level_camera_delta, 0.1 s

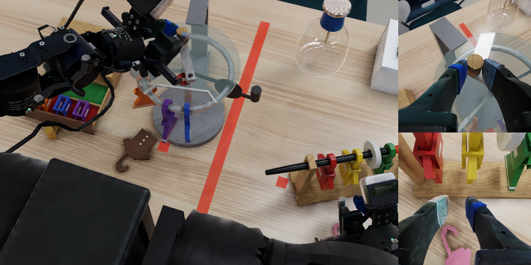R 237 746 258, -14 62 77, 98 -1 19, 16. L -29 603 473, 66 49 58, 66 0 -75, 17. Camera 800, 0 89 45, 100 0 0

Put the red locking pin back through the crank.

R465496487484497497517 L512501500499500501483
